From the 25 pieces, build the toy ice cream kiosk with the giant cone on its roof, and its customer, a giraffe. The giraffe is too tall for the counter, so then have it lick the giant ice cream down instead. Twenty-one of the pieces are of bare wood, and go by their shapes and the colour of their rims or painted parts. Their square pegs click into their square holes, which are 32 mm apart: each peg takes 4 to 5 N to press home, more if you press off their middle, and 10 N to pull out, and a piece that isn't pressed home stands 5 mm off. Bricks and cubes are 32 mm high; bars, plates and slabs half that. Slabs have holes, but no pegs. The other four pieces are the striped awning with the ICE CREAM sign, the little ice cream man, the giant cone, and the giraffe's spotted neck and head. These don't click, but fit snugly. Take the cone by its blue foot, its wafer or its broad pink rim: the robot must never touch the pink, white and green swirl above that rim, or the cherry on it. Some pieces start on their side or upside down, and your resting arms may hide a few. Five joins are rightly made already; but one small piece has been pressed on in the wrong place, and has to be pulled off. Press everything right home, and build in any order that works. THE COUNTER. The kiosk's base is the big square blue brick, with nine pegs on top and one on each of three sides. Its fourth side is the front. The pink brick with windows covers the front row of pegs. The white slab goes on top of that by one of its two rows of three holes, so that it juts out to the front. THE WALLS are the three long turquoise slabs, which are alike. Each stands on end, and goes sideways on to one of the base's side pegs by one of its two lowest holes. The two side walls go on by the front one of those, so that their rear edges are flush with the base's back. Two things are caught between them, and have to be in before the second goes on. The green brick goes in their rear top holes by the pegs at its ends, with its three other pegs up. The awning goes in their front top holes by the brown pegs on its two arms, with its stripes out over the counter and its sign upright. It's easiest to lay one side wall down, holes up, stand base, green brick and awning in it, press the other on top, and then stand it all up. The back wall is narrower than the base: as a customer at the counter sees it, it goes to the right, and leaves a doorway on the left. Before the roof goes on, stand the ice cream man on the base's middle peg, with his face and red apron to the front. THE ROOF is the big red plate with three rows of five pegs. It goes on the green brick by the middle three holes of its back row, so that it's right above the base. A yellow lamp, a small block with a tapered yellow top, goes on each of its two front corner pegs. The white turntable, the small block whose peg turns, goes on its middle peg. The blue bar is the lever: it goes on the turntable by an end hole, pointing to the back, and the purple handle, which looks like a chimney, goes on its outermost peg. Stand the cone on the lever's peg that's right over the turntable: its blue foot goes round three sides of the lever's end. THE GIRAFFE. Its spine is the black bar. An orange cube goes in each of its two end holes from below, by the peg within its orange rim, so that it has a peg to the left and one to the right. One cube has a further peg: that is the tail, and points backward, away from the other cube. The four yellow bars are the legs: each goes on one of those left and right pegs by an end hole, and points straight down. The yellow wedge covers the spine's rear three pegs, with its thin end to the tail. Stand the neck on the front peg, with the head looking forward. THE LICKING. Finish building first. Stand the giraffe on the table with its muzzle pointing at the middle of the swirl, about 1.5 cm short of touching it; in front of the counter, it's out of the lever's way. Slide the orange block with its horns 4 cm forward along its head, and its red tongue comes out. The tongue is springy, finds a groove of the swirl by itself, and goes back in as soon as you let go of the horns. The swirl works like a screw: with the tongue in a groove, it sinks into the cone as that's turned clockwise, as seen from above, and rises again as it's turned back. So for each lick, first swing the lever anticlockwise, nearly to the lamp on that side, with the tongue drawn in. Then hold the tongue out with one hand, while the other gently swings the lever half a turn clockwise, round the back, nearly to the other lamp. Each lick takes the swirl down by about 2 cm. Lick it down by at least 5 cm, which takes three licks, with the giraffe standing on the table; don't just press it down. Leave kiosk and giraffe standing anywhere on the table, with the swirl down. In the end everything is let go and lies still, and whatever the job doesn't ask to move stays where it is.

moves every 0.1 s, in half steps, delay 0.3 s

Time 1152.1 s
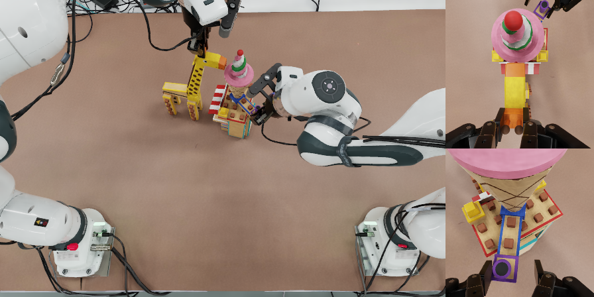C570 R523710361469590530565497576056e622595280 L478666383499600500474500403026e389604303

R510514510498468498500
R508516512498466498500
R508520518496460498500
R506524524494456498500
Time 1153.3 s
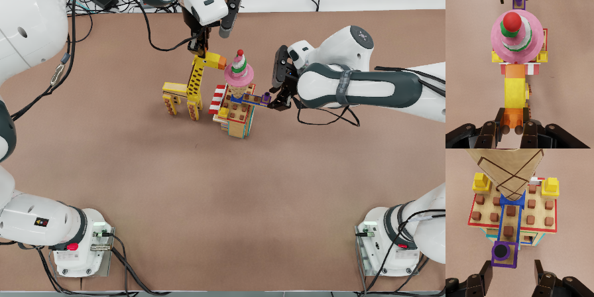C570 R532711374457590504509500600056e622596288 L478666383500600500474500403026e389604303

R471520550494456496500
R471520548492456496500
R473522546492458494500
R475522544492458494500
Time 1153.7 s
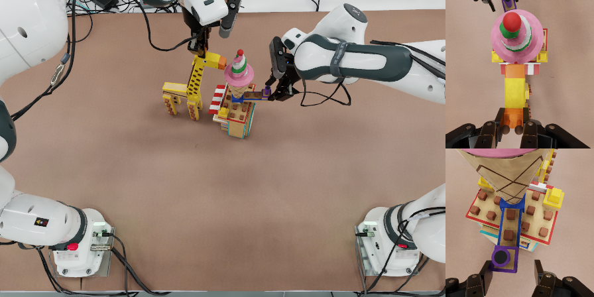C570 R530711381457590493486500599056e617599295 L478666383500600500474500403026e389604303

R475524544494460492500
R477524542494462492500
R477524540496462490500
R479524536496462490500
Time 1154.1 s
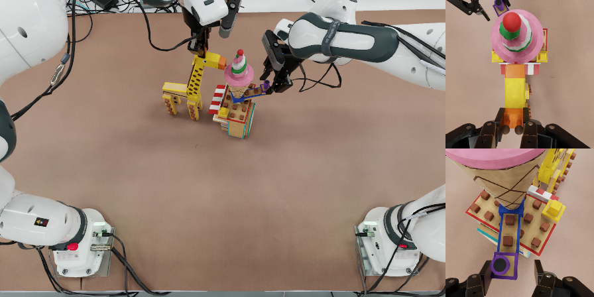C570 R527711386459590483467502594056e612602303 L478666383500600500474500403026e389604303

R479524534496464490500
R479524532494466490500
R479526532494466490500
R480526530494466490500
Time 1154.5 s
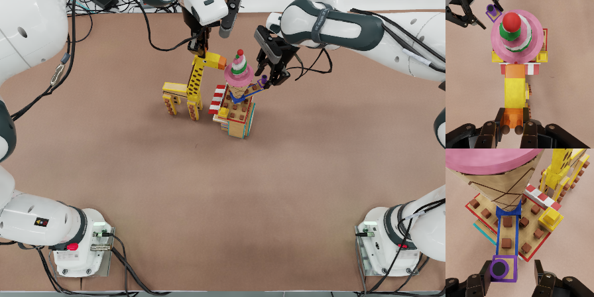C570 R524711390463590477451502587056e607607309 L478666383500600500474500403026e389604303

R478526530494468492500
R478526528496468492500
R480526526496470490500
R482526524496470490500
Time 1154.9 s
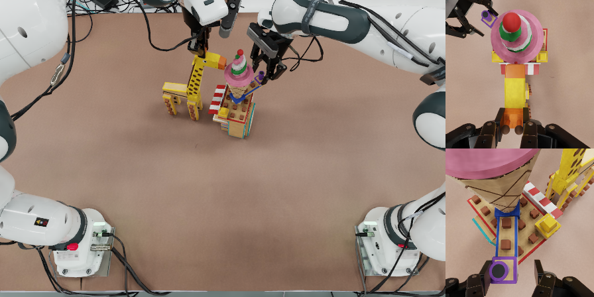C570 R521710393468590471438504579056e603612315 L478666383500600500474500403026e389604303

R482526522496472490500
R482526522496472492500
R484526522494474492500
R486524520494474492500
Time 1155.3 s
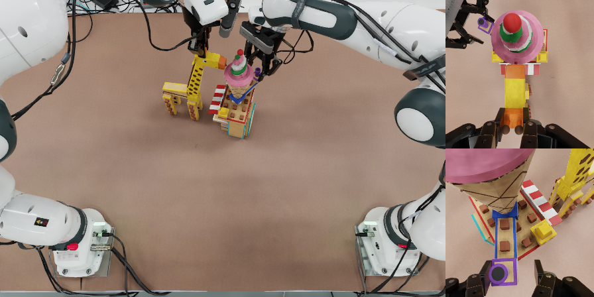C570 R517711395473591467428504569056e599618320 L478665383500600500474500403026e389604304

R486522520496476490500
R488522520496476490500
R488522518496480492500
R490522516496482492500
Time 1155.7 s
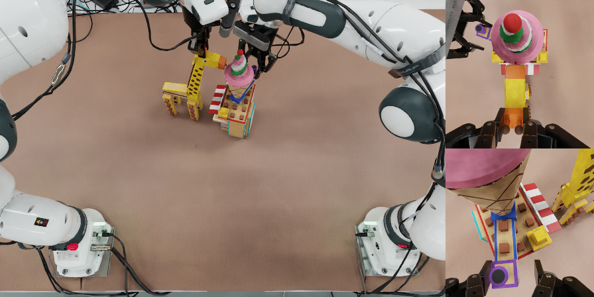C570 R514710397478590463420505560056e595624325 L479665383500600500474500403026e389604304

R496524516498484492500
R500524514498486492500
R502524512498490492500
R506524510496492492500
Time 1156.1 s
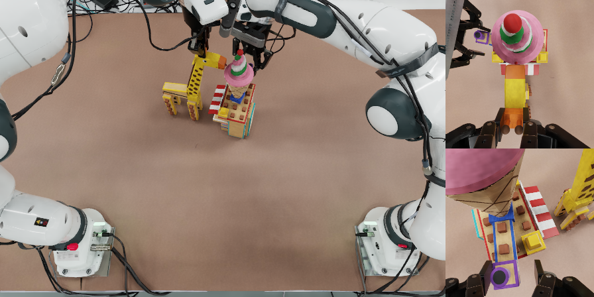C570 R511710398483591462415506553056e593630328 L479665383500600500474500403026e389604304

R512524508496496492500
R516524506496502494500
R522524502496508494500
R526524498496512494500
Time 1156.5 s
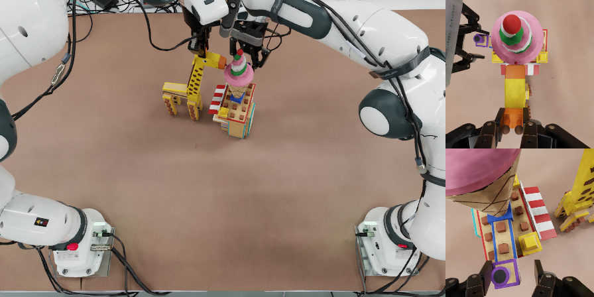C570 R510710399484591461414506550056e591633330 L479665383500600500474500403026e389604304

R522524496496512494500
R518520490496510494500
R514516486496508494500
R510514486496508494500
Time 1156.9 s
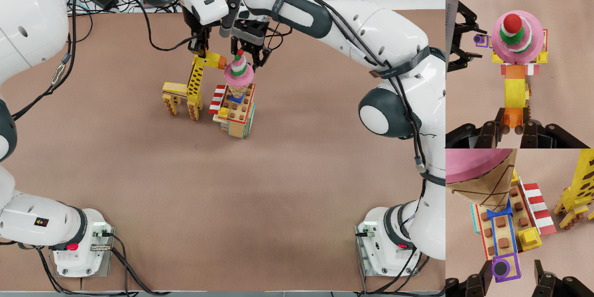C570 R512711400483591462415506552056e592633330 L479665383500600500474500403026e389604304

R508516488496506494500
R508516488496506494500
R508518488494506494500
R506518488494506494500
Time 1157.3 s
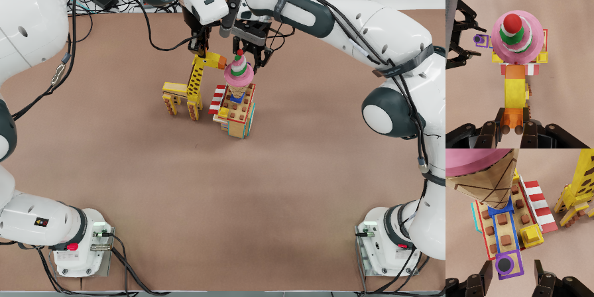C570 R513710400483591462415506552056e593631329 L479665383500600500474500403026e389604304

R506512488496506494500 L504500500
R506504488496506494500 L508500498
R506504488496506494500 L522500494
R506508488494506494500 L536500491
R508512488494506494500 L542500491
R508516488494506494500 L542502493
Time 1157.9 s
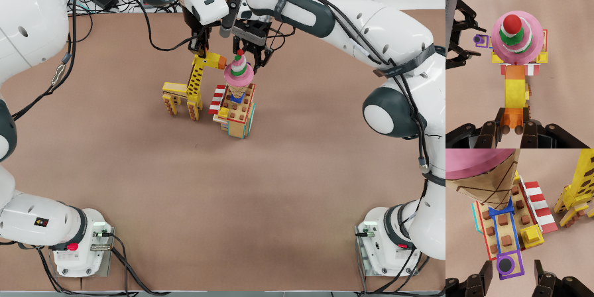C570 R512709400483591463415505553056e593631329 L479665383500600500474500403026e390604304

R510516486494508494500 L532502497
R512514486494510494500 L524502500
R516514486494514494500 L514502502
R518514484494516494500 L508502504
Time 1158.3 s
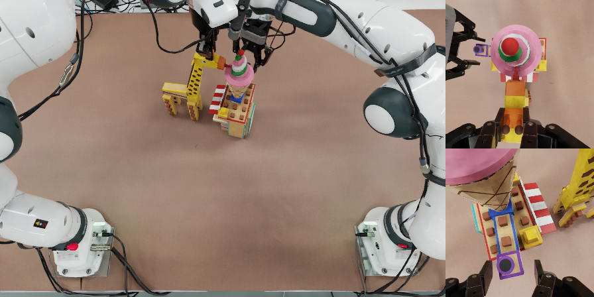C570 R512709400482591463415505553056e593630329 L485665381501600500474500403026e391606306

R522514482494520496500 L504502504
R524514478494524496500
R528512476494528498500
R530512472494528498500
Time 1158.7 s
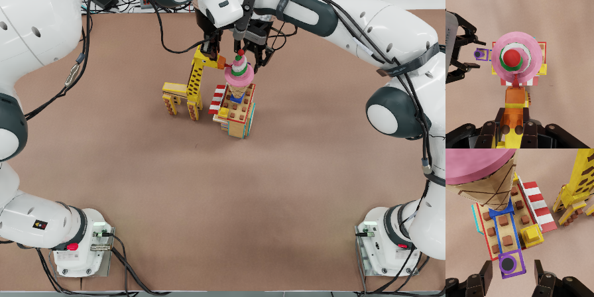C570 R513709400481591464418506556056e594628328 L487665381501600499474500403026e393607307

R532512471494530496500
R533512469494530496500
R531512466494530496500
R531512464494530496500
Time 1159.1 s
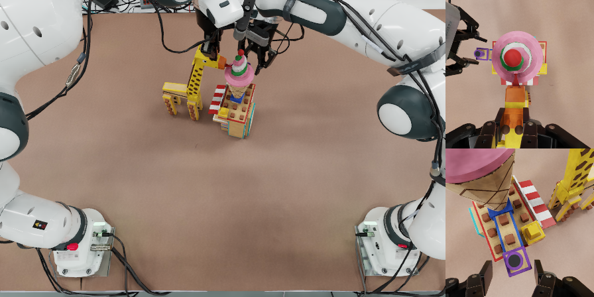C570 R516709399476591466424504565056e597622324 L487666381500600500474500403026e393607307

R531514462496532496500
R531514462496532498500
R531514460496532498500
R531514458496534496500
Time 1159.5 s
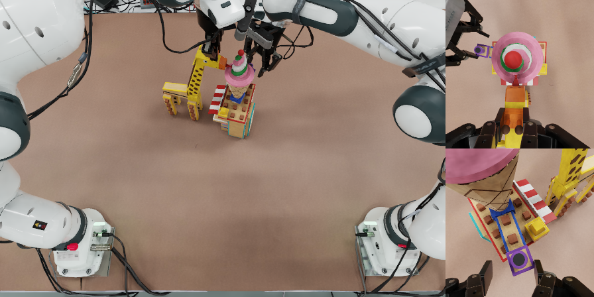C570 R519708397471591469433504574056e601616320 L487666381500600500474500403026e393607308

R527514456496534496500
R525512454496534496500
R523512452496536496500
R523512450496536496500
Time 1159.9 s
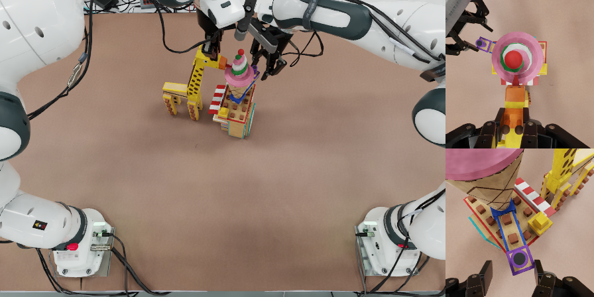C570 R522709395466591475445503583056e605610314 L487666381499600500474500403026e393607308

R521512450496536498500
R521512448496538498500
R519512446496538498500
R519510444498540496500
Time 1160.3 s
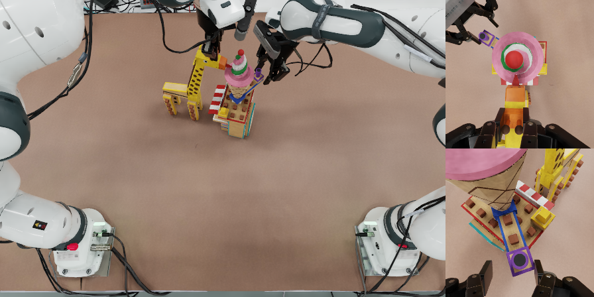C570 R525709391462590481459502591056e609605308 L487666381499600500474500403026e393607308

R515508442498540496500
R513508440498542498500
R509506438498544498500
R509508436498546498500
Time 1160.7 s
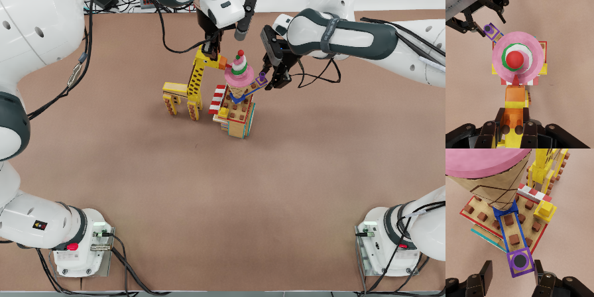C570 R528709386459590489477501597056e614601300 L487666381499600500474500403026e393607308

R503506434498548498500
R499506430498550500500
R495506430498550498500
R493504430500550498500
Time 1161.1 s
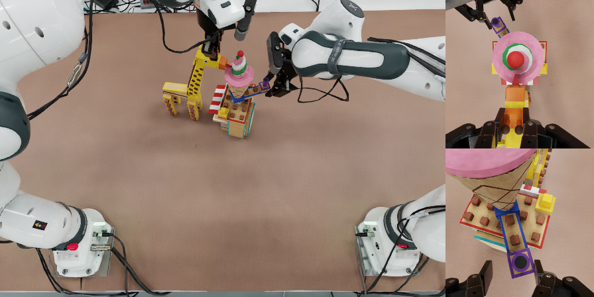C570 R529709380457590500499500600056e618598293 L487666381499600500474500403026e393607308

R491504432500550496500
R489504434500548496500
R487506440500544496500
R485506448500540496500
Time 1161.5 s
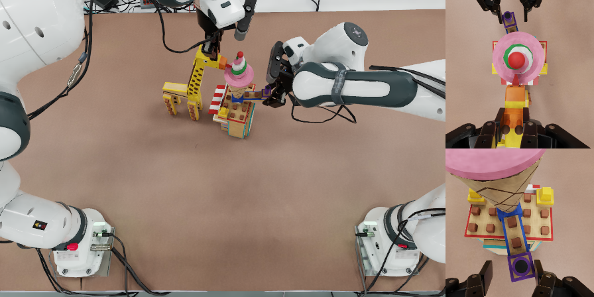C570 R528710373458590512526499597056e622596286 L487666381499600500474500403026e393607308

R485508458500536496500
R487510466500534498500
R488512472500532498500
R488512474502532496500
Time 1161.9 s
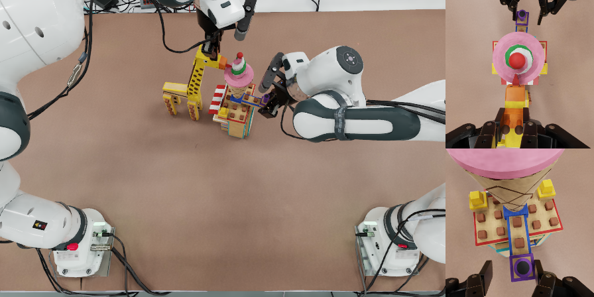C570 R525710365462590521546498589056e624595282 L487666381499600500474500403026e393607308

R486514474502532496500
R484514474500532496500
R480514474500534496500
R478516476500536496500
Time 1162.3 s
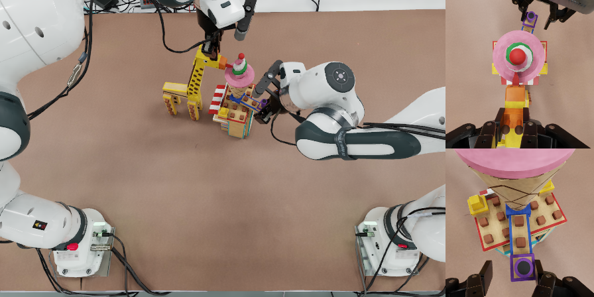C570 R523711361467590528559497580056e623595280 L487666381499600500474500403026e393607308

R470516476500542496500
R462516477500548494500
R452512481500550494500
R444512487500552494500
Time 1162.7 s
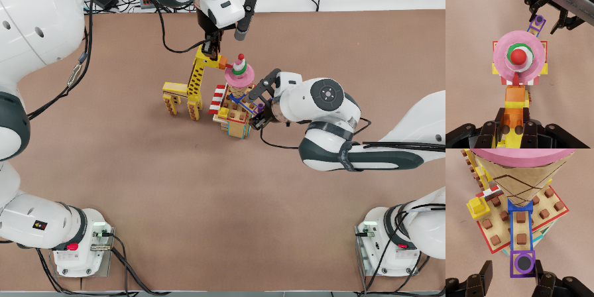C570 R521712356472590534572497569056e621595279 L487666381499600500474500403026e393607308

R438512493500552496500
R436512499500552496500
R434514503500550496500
R432514505498548496500
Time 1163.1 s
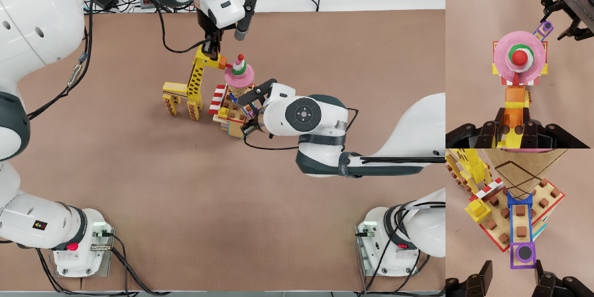C570 R516712352484590540587494548056e618596280 L487666381500600500474500403026e393607308

R432512505498546496500
R434510507500544496500
R438508511502540498500
R444506513502536498500
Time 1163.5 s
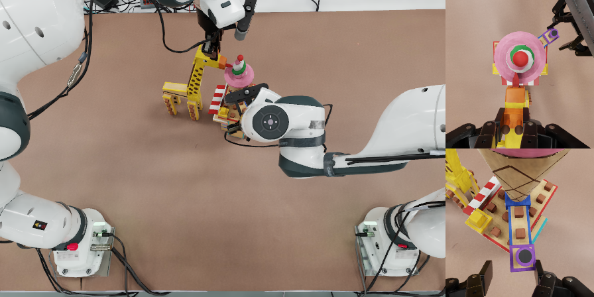C570 R510712351496591542596493526056e612598286 L487666381500600500474500403026e393607308

R456508513502526498500
R462506513502522498500
R466506513504520498500
R470506514504518498500
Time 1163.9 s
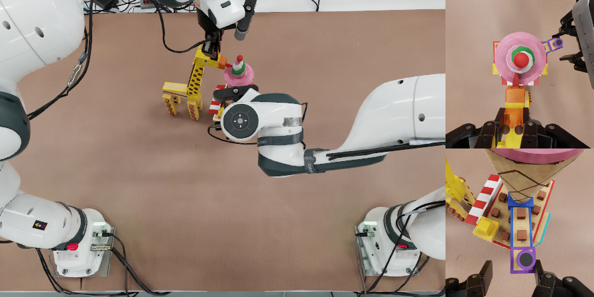C570 R504712350504591541599492509056e607601292 L487666381500600500474500403026e393607308

R472506514504516498500
R480506512504508498500
R488508512504502498500
R496508510506496500500
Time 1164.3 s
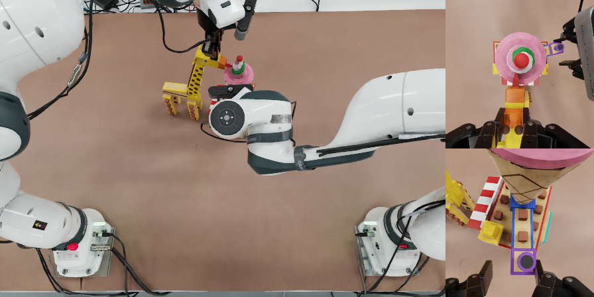C570 R502712351507591540600491503056e604602295 L487666381500600500474500403026e393607308

R502508510506490500500
R502508508504492500500
R504504510504494500500
R506500512506496498500
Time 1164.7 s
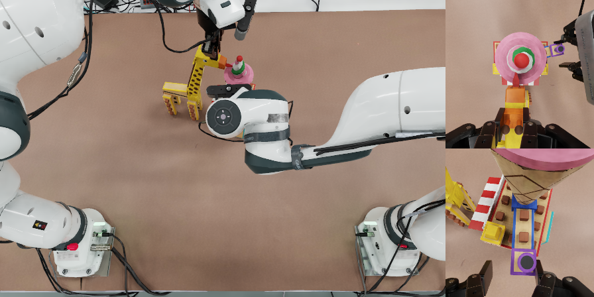C570 R501712351507591540600491503056e603603295 L487666381500600500474500403026e393607308

R506498512506498500500
R506498512506498500500
R504498512506498500500
R504496514
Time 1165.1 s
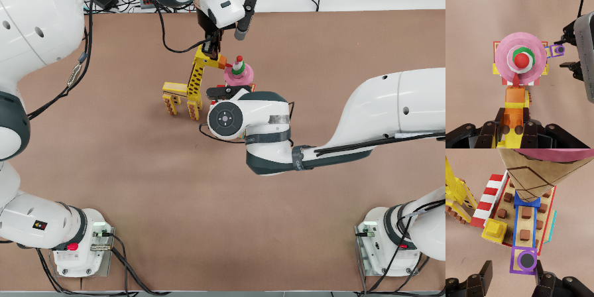C570 R501713350506592540599492505056e603603295 L487666381500600500474500403026e393607308

R504496514
R504498514
R504498514
R504498512
R504498512
R504498512
R504498512
R504498512
R504498510
R502500506
hold
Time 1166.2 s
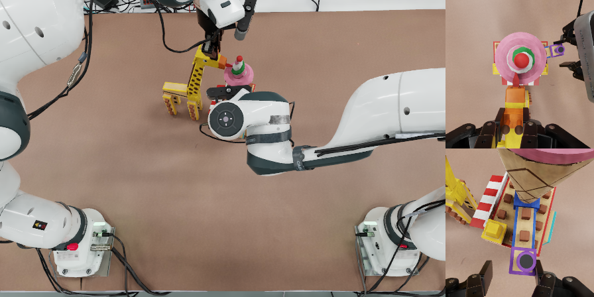C570 R501713351506591541599491506056e603603295 L487666381500600500474500403026e393607308

hold
hold
hold
hold
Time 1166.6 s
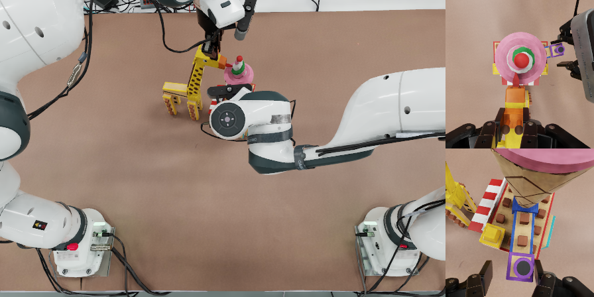C570 R502713352506591542599491507056e604602295 L487666381500600500474500403026e393607308

hold
hold
hold
hold
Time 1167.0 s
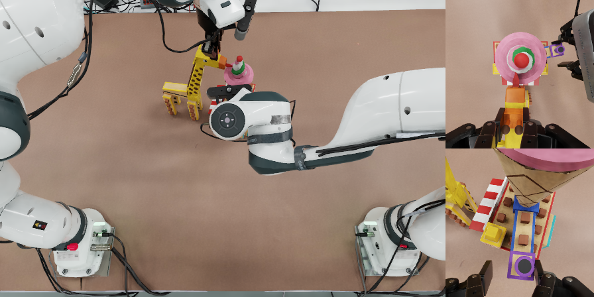C570 R502712352505591542599491507056e604602295 L487666381500600500474500403026e393607308

R500494500 L492500500
R500486500 L488500502
R500486500 L476500504
R500488500 L466500507
